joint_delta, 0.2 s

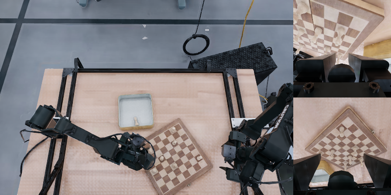R joints 54 70 66 -77 20 66, -138 -289 202, 9 37 -93, -98 22 0, 79. L joints -22 107 70 -23 -30 -62, -84 24 101, 31 -58 -75, 69 68 -24, 24. Camera -246 17 1069, 39 0 -92, 0 -100 0

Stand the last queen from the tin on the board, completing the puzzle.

R500500500500500500501 L568475498449583461501
